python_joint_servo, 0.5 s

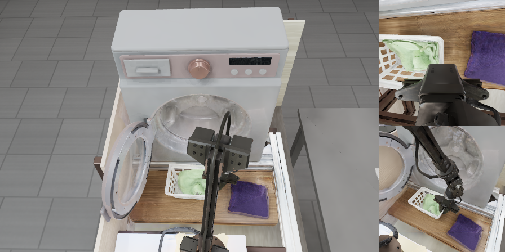R joints -16 18 43 24 35 -34, 231 -33 78, -2 21 -98, -6 -98 -21, 7. Camera -201 -1 927, 60 5 -80, 3 -100 -4
arm.servo_j([-0.285, 0.307, 0.759, 0.427, 0.605, -0.600])
arm.gripper.move(0.007)

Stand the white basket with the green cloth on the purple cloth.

arm.servo_j([-0.533, 0.344, 0.657, 0.346, 0.692, -0.780])
arm.gripper.move(0.000)
